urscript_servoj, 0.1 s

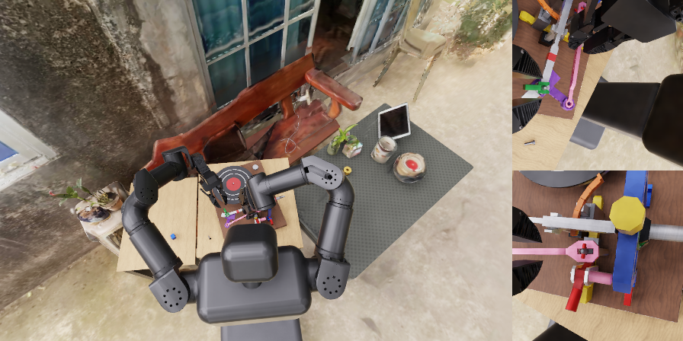R joints -125 -18 116 -121 101 -47 -26, 316 8 153, -6 16 -99, -93 -36 -1, 20. L joints -119 31 -145 -81 60 -43 -80, 361 121 198, -59 -32 -74, -49 87 1, 22. Camera -93 -20 1300, 49 -3 -87, -9 -100 -2
servoj([-2.1885, -0.3124, 2.0208, -2.1068, 1.7622, -0.8251, -0.4473]) # right
rq_move(201) # right
servoj([-2.0709, 0.5400, -2.5253, -1.4118, 1.0504, -0.7537, -1.3962]) # left
rq_move(195) # left

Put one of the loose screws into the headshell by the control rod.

servoj([-2.1993, -0.3161, 2.0157, -2.1087, 1.7582, -0.8275, -0.4582]) # right
rq_move(200) # right
